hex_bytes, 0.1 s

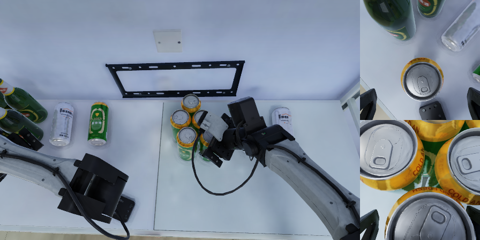R 62 656 273, -53 79 30, 47 -2 88, 98. L -470 583 201, -30 91 26, 66 0 75, 98. Camera 787, -4 88 47, 100 5 0

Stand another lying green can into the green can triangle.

8318027318017F180D008800800800800800800000
